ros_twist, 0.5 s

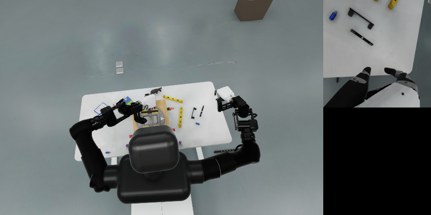R 488 -445 174, 29 23 -93, 94 15 32, 26, tips -3 143 198, -3 171 212, -19 118 166, -41 123 160, -62 131 156. L 469 20 194, 50 10 -86, 14 -99 -4, 7, tips 14 126 199, 15 155 214, 27 115 170, 49 119 164, 70 124 158. Camera -108 -35 1151, 49 -3 -87, -8 -100 -1

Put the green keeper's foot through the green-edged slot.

right_twist: {linear: {x: 0.000, y: 0.000, z: 0.000}, angular: {x: 0.00, y: 0.00, z: 0.00}}
right_gripper: {position: 0.030}
right_thumb: {thumb_x: 0.000, thumb_y: 0.000, thumb_z: 0.000}
right_index: {index_x: 0.000, index_y: 0.000, index_z: 0.000}
right_middle: {middle_x: 0.000, middle_y: 0.000, middle_z: 0.000}
right_ring: {ring_x: 0.000, ring_y: 0.000, ring_z: 0.000}
right_little: {little_x: 0.000, little_y: 0.000, little_z: 0.000}
left_twist: {linear: {x: 0.009, y: 0.001, z: -0.024}, angular: {x: 0.00, y: 0.00, z: 0.00}}
left_gripper: {position: 0.000}
left_thumb: {thumb_x: 0.000, thumb_y: 0.000, thumb_z: 0.000}
left_index: {index_x: 0.000, index_y: 0.000, index_z: 0.000}
left_middle: {middle_x: 0.000, middle_y: 0.000, middle_z: 0.000}
left_ring: {ring_x: 0.000, ring_y: 0.000, ring_z: 0.000}
left_little: {little_x: 0.000, little_y: 0.000, little_z: 0.000}
